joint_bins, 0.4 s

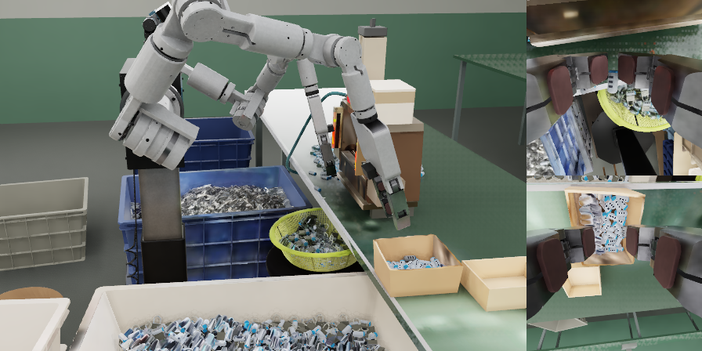R joints 57 64 -63 -84 -40 -55 21, 597 -516 176, 35 8 -93, -1 100 8, 52. L joints -150 -101 140 -89 -39 114 -59, 586 78 83, 23 -18 -96, -20 -97 13, 17. Camera 84 -1769 769, 13 93 -34, 99 -14 0

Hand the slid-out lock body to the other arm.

128 128 128 128 128 128 128 133 124 130 133 130 122 124 124 42
